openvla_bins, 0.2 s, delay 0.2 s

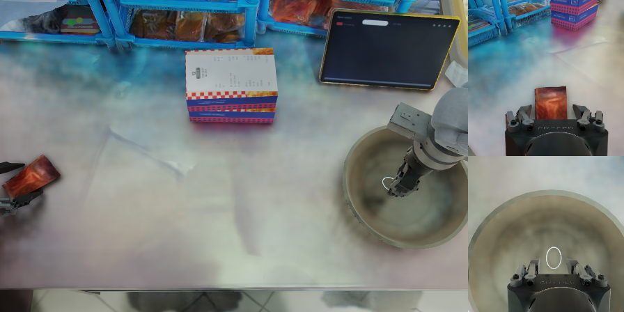R 324 55 892, -1 35 94, 51 -80 31, 45. L -411 46 894, 61 -25 76, 62 74 -26, 73. Camera 872, 2 -35 -94

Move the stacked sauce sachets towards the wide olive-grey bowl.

128 128 128 128 128 128 112 129 128 129 128 128 128 183
